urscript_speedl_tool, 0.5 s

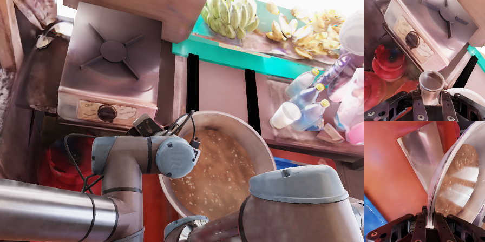R 558 862 273, -44 77 46, -80 -57 19, 12. L 179 832 371, 4 86 50, 68 -39 62, 35. Camera 1065, 27 85 45, 95 -30 0

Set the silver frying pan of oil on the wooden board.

speedl(in_tool([0.047, -0.034, 0.003, 0.02, -0.05, 0.08]), a=5) # right
rq_move(254) # right
speedl(in_tool([-0.028, -0.008, 0.026, -0.03, -0.04, 0.08]), a=5) # left
rq_move(254) # left
